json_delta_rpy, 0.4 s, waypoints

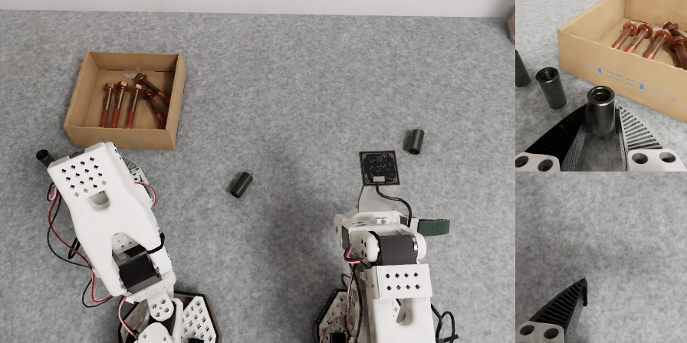R 119 -118 45, 48 3 -88, 2 -100 -2, 111. L 209 214 26, 82 43 -37, 46 -89 1, 17. Camera -64 5 566, 44 2 -90, 1 -100 -2

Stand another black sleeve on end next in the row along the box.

{"left": {"position": {"x": 0.4, "y": 2.1, "z": -2.3}, "rotation": {"roll": 0.1, "pitch": -0.1, "yaw": 0.3}, "grip": 0.02}}
